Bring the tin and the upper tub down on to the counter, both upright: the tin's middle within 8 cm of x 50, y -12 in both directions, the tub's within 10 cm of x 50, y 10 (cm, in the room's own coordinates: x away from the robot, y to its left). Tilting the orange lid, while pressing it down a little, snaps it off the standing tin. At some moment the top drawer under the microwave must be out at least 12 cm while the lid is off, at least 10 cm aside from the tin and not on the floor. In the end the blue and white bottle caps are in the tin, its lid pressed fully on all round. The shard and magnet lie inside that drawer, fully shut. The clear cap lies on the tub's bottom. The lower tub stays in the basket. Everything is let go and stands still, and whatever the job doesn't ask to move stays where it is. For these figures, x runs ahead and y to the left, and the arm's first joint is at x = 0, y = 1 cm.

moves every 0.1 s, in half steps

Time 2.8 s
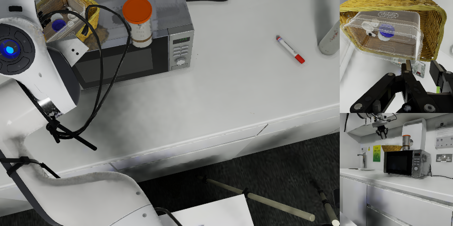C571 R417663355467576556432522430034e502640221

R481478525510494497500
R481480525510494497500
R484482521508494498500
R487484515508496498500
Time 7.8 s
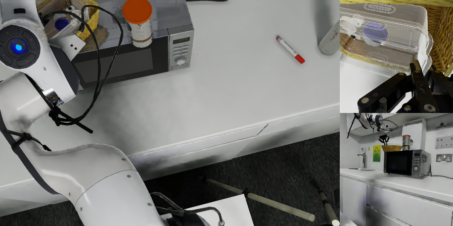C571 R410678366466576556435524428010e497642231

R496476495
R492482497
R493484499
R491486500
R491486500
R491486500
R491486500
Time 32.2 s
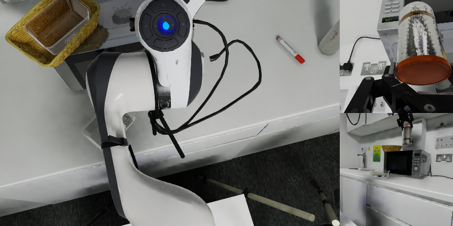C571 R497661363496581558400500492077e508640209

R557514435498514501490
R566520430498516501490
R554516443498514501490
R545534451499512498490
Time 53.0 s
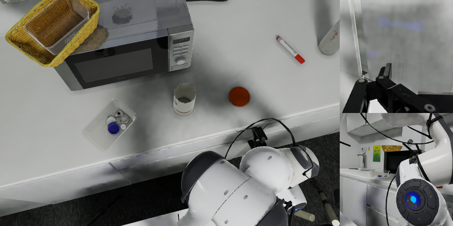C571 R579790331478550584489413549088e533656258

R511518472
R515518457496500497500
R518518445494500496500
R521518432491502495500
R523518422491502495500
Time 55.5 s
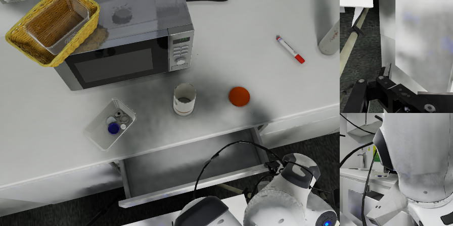C571 R592788288487587547478451584088e527643233

R501504462491504495500
R500504467492504497500
R498504472494504496500
R497504475494502496500
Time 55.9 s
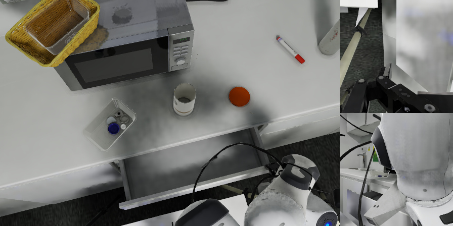C571 R592788287488588546478452585088e527643232

R497504475494502496500
R497506475495502498500
R497506475495502498500
R497506475496502497500
R497506475496502497500
R497506475496502497500
R497506475496502497500
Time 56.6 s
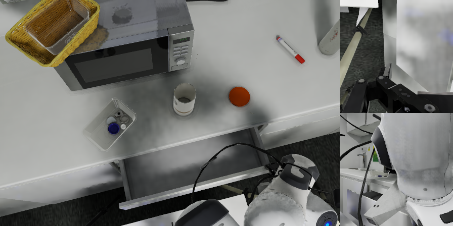C571 R592788287488588546478453585088e527643232

R498506477496502497500
R498506477
R496506482
R495506485
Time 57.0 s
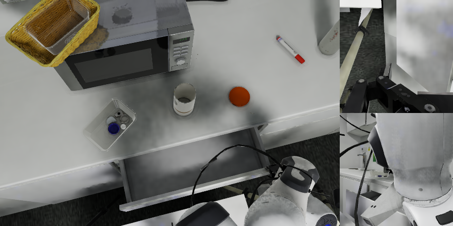C571 R592788285489588546479453586088e526643231

R495506489
R495506489
R495506489
R495506489
R493506490
R495506489
R494506492
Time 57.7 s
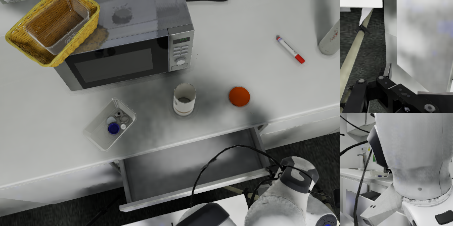C571 R592788285489588545479453586088e526643230

R494506492
R494506492
R494506492
R494506492
R493468495493500499500
R492430497488500499500
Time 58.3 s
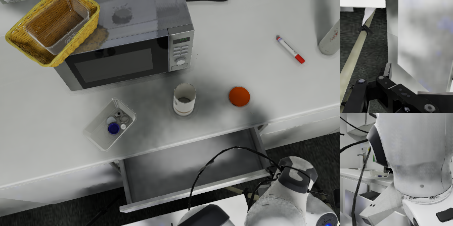C571 R593787283489590541477457588088e526642228

R489394505488500497500
R488362521496502497500
R469350537502494495500
R449348542503484492500
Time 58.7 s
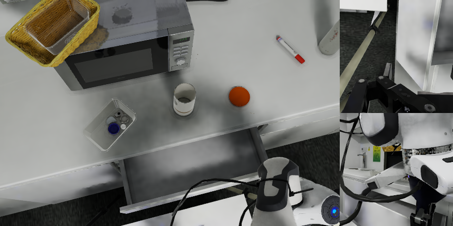C571 R591776283490594533473466590088e522640212

R423368544500470491500
R409388542497462490500
R401404539496458491500
R401414534493456490500
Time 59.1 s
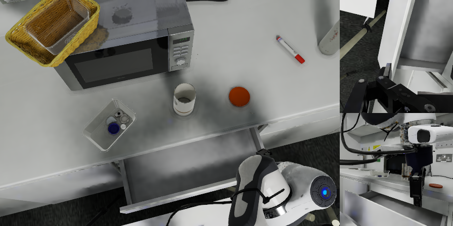C571 R580760290490595530454469583088e512642197

R402416532493454490460
R405416533490454489460
R403416534490454489460
R402416536490452489460
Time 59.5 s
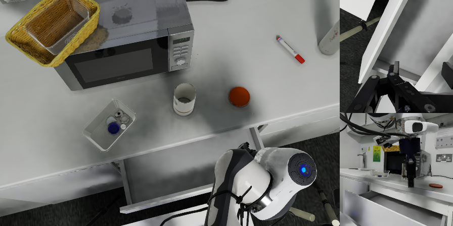C571 R563750295491597522431478568062e507644189

R403414538490452489464
R406412539490452489473
R409416537490452489482
R413422535490454489492
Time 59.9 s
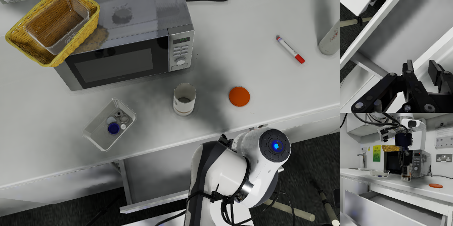C571 R549741301493598516415485551030e506646184

R431434527492462493500
R430442525490462494500
R425444525490460494500
R432450524490464494500
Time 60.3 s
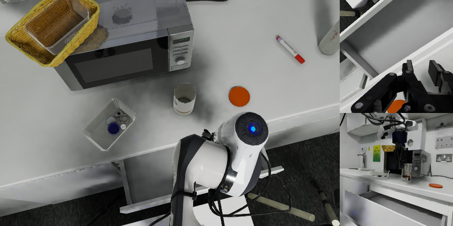C571 R538736304495599512406491534030e507646183

R424452526491464495500
R417456527491462495500
R423460524491464495500
R416464525491462495500
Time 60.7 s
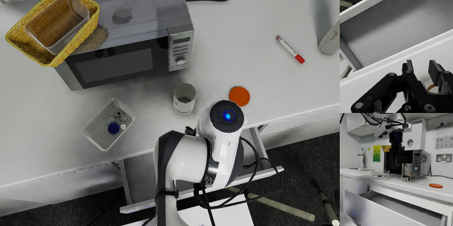C571 R527733307497599510402495517030e508646184

R410470526491462495500
R415474526492464497500
R408480526490464498500
R404484526490462498500
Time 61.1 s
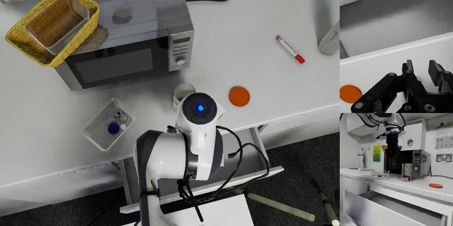C571 R515732310499600509400499500030e510645185

R401486525491462500500
R395490526489462501500
R392494525490462503500
R389496527491462504500
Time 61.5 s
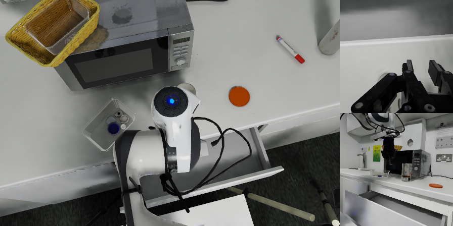C571 R503733312501600506402502481030e511644190

R384498527491462504500
R383498530493462503500
R381500533494464505500
R379500534494464505500
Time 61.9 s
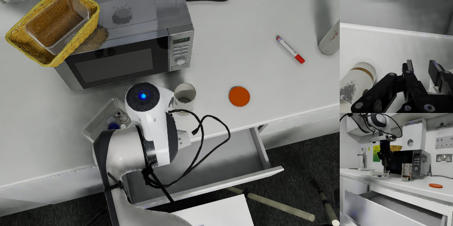C571 R489735314501600505407503464030e511642195

R379502534494462505500
R379502534494462505500
R378502532494462505500
R376502533493462503500
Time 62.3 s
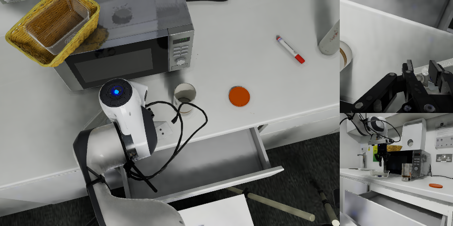C571 R475738316502600504415504447030e510640203

R382502531491464504500
R404500526492474506500
R415498526492478506500
R423496524494480505500
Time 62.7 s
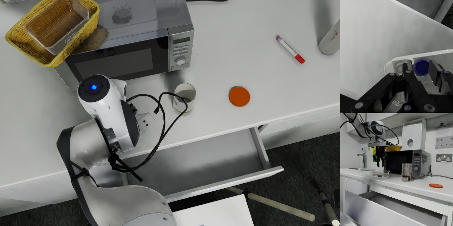C571 R465739318503600503422504437030e507640209

R425494520495480507500
R428494517495482507500
R436494515494486505500
R443492514494488505500
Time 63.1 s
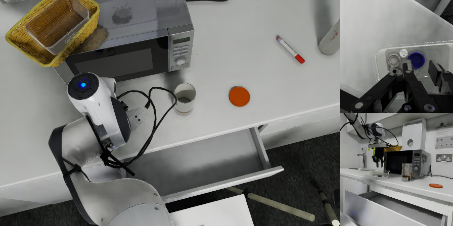C571 R458741320503600502428503431030e506639214

R446492513494490505500
R451490513494490505500
R450490511494490505500
R452490510495490504500
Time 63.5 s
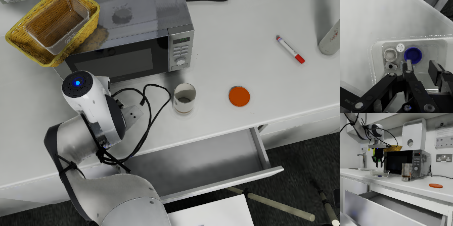C571 R455741321502600502431503428030e505639216

R457490507495492504500
R463490507495494504500
R469488509496496506500
R473488509496498506500
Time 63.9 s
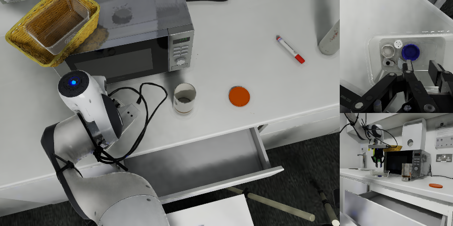C571 R453741321502600502432503426030e504640217

R474490506495498504500
R477492502495498504500
R479492501494498505500
R480492501495500504500
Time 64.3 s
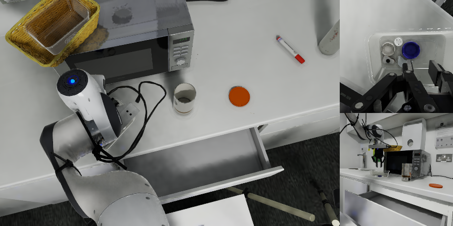C571 R452741322502600502433503426030e504640218

R482492500495500504500
R481492498495500504500
R481492498495500504500
R481492498495500504500
R481492498495500504500
R484492499495500504500
R490494498
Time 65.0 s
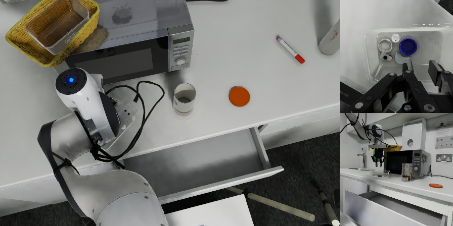C571 R450740322500600502433502426030e504640218

hold
hold
R503500496
hold
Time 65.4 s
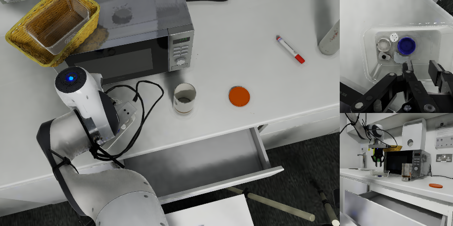C571 R450740322500600501433501426030e503640219

hold
hold
hold
R507528497500500500488
R510556493500498500488
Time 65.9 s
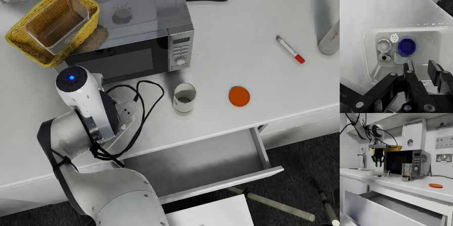C571 R450741322500600500433500426023e503640219

R511580490500498500490
R512588492
R510580493
R509554496
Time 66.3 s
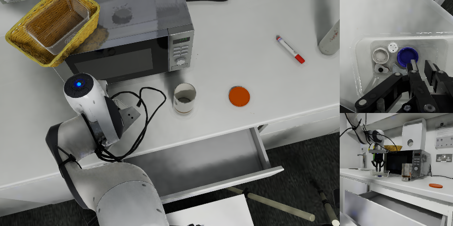C571 R452752320501600498433499425018e502640223

R507542497505498502500
R505532497505498502500
R505532497505498502500
R504530498505498502500
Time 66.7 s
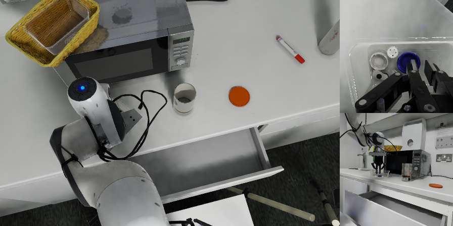C571 R452756320500600497434498425018e501640224

R504530498505498502500
R502526499505500502500
R502526499505500502500
R502526499507500501500
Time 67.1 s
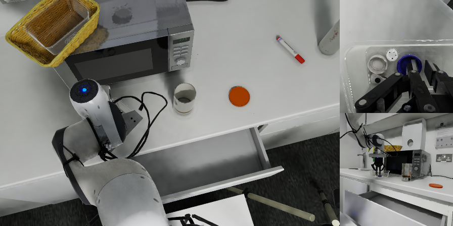C571 R452759320500600497434498425018e501640226

R502524499507500501500
R504518498
R504512498
R504508498
